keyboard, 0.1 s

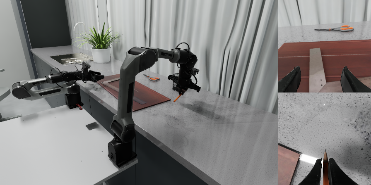R 229 360 849, 8 90 43, 80 20 -57, 7. L -262 355 1137, 82 9 56, 55 8 -83, 53. Camera 430, 0 39 92, 100 0 0

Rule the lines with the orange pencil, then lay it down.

R> a17 r4 w22 i1 e3 j4 x7 L> d7 r4 s7 i1 e3 j4 x17
